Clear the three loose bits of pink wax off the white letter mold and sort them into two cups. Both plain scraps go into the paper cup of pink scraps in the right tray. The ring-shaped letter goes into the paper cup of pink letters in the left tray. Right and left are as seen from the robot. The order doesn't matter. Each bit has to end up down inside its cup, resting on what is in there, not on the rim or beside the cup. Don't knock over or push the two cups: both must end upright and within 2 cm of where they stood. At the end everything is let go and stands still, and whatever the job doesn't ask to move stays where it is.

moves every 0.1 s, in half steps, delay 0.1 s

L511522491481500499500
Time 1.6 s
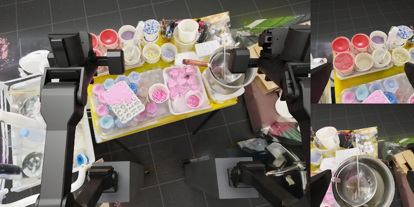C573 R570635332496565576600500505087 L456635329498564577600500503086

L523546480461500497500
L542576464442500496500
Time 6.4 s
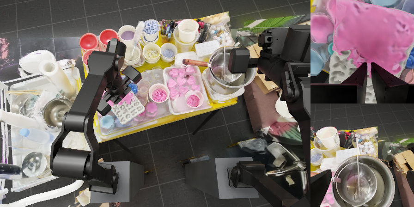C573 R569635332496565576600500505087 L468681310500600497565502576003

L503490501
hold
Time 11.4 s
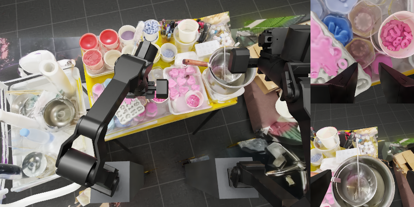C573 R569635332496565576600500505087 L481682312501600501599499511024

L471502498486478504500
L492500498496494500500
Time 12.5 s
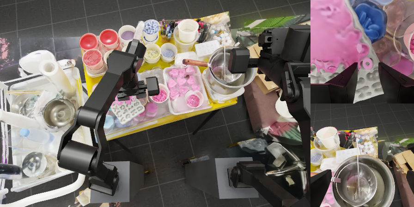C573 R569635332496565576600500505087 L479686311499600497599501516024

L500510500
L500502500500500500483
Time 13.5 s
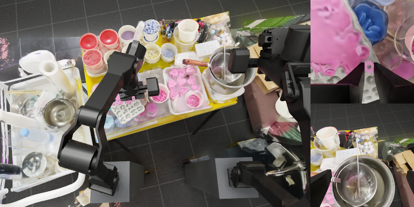C573 R569635332496565576600500505087 L479686312499600497599501517009

L508456502
L505470501
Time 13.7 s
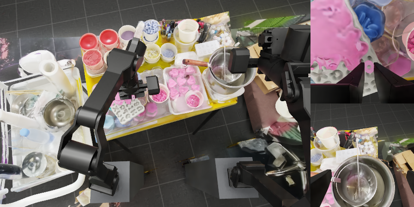C573 R569635332496565576600500505087 L479681312499600497599501516009

L503490501
L501498502
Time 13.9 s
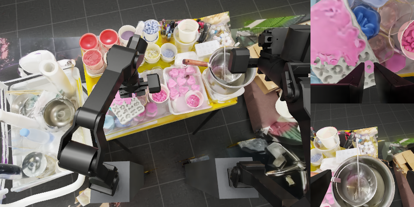C573 R569635332496565576600500505087 L480680312499600497599501516009

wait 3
L521496509507502500500
L542494517512506500500
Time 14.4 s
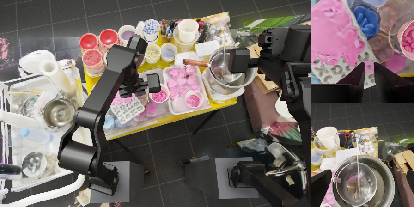C573 R569635332496565576600500505087 L482680313499600499599501515009

L576502527519510501500
L598510533522512501500
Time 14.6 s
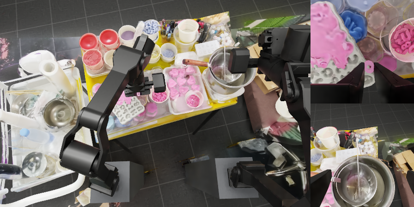C573 R569635332496565576600500505087 L490680316499600506599501511009

L590536531524512502500
L570556524524510502500
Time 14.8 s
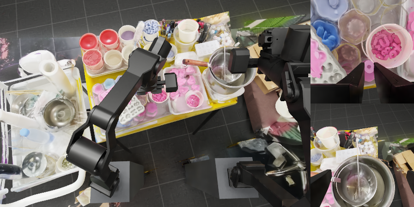C573 R569635332496565576600500505087 L499684318499599515600500507009

L535566517515506503500
L515562510510506501500
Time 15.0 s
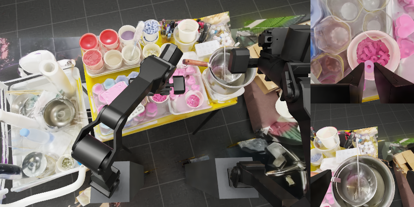C573 R569635332496565576600500505087 L502690319498598519600501505009

L501548506
L500536504
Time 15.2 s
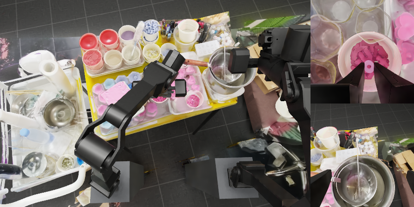C573 R569635332496565576600500505087 L502695320498598521600501505009

L500518500500500500515
L500504500500500500515
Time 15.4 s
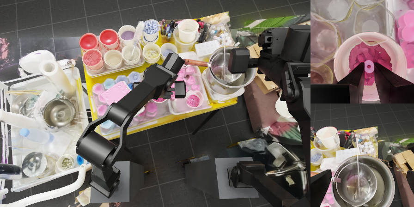C573 R569635332496565576600500505087 L502697320499598521600501505015

L500498500500500500509
hold
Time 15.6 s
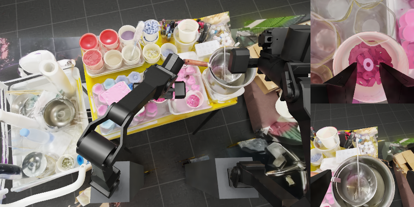C573 R569635332496565576600500505087 L502697320498598521600501505024

hold
hold
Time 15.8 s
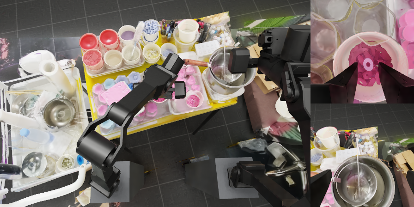C573 R569635332496565576600500505087 L502697320498598521600501505024

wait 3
L499474498
L497448495
L461422493490498499500
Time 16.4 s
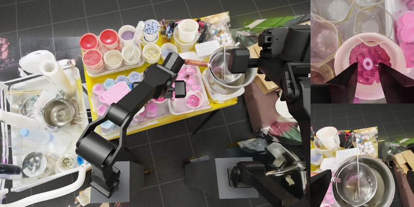C573 R569635332496565576600500505087 L502692320498598521600501505024

L424414489481498499500
L393446488476496498494
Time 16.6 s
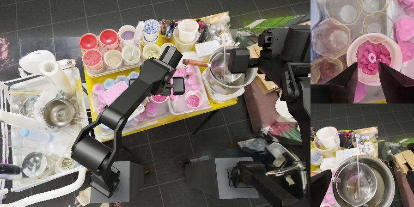C573 R569635332496565576600500505087 L492682319498599513600501506022

L384482484473496497494
L408504489476496498500
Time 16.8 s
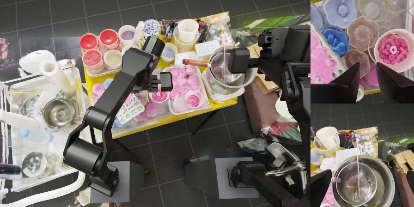C573 R569635332496565576600500505087 L481681317499600504600500508017

L437506491478498499500
L474506494488500500500
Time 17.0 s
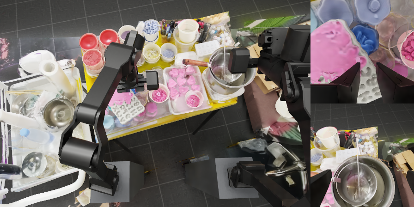C573 R569635332496565576600500505087 L476682317500600497600501508018

L493504500
hold
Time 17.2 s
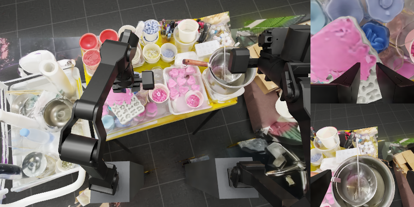C573 R569635332496565576600500505087 L475682316500600496600501508018

hold
hold
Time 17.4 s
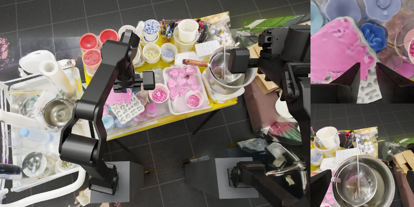C573 R569635332496565576600500505087 L475682316500600496600500508018

L498512501
L497524499
L497528499
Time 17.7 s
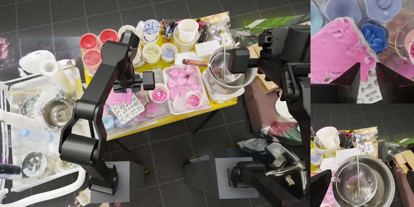C573 R569635332496565576600500505087 L475685316500600496600500508018

L499524498
L499514498
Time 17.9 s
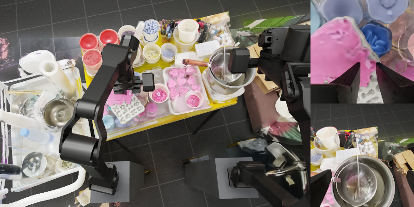C573 R569635332496565576600500505087 L475686316500600496600500508018

L500508500
L502504499502500499482
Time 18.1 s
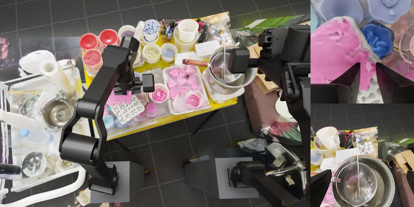C573 R569635332496565576600500505087 L475687316500600496600500508018

L501504497500500500482
L501502497499500498495
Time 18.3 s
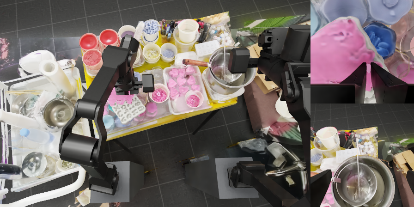C573 R569635332496565576600500505087 L475687316500600497600501508003

hold
hold
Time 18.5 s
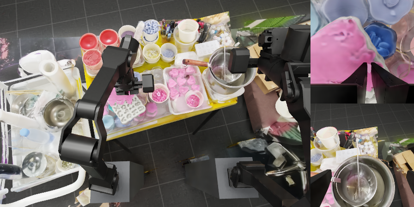C573 R569635332496565576600500505087 L475687316500600497600500509003

hold
L500488500
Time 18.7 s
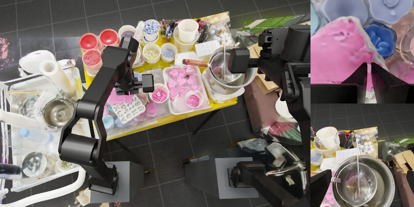C573 R569635332496565576600500505087 L475687316500600497600500509003

L497476499
L504462502
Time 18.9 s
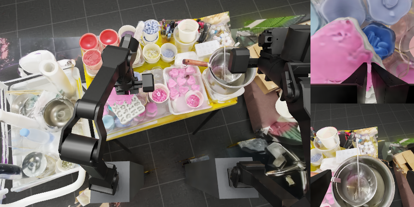C573 R569635332496565576600500505087 L475686316500600497600500509003

L510458501
L508472502
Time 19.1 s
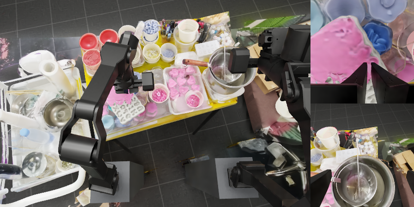C573 R569635332496565576600500505087 L476681316500600497600500508003

L504490500
hold
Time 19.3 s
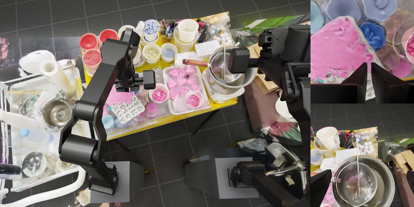C573 R569635332496565576600500505087 L476680316500600497600500508003

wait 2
L526498501511510498497
L554496501520522495497
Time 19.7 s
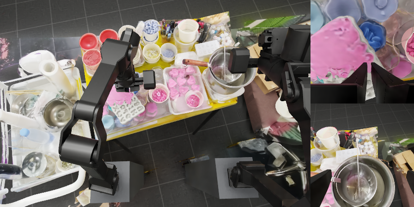C573 R569635332496565576600500505087 L477680316500600499600500506003

L598496501530538492497
L623494500533544490497
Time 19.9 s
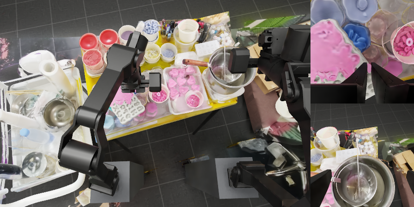C573 R569635332496565576600500505087 L486680317504600508600497495003

L639496500540548489497
L641502499541550488497
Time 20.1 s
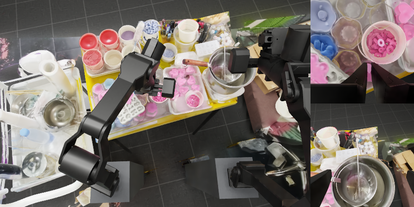C573 R569635332496565576600500505087 L500679316511597520597494477003

L639512496541550490497
L639520493538548490497
